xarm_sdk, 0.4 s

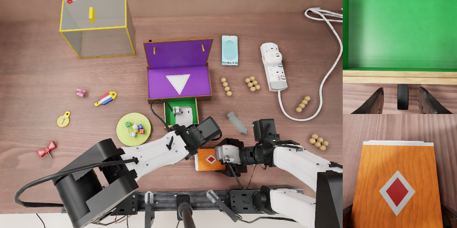R 137 -125 19, 0 71 -70, 100 1 0, 74. L 234 -4 33, 41 3 -91, 6 -100 0, 33. Camera 63 33 785, 30 0 -95, -1 -100 -1
right.set_servo_cartesian([137.1, -125.2, 18.8, 179.8, -45.3, 90.5])
right.set_gripper_position(649)
left.set_servo_cartesian([234.1, -3.6, 32.6, -179.8, -24.4, 3.2])
left.set_gripper_position(291)

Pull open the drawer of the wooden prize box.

right.set_servo_cartesian([137.4, -125.2, 18.9, 179.9, -45.3, 90.5])
right.set_gripper_position(847)
left.set_servo_cartesian([236.8, -8.6, 39.6, -180.7, -24.9, 3.6])
left.set_gripper_position(302)
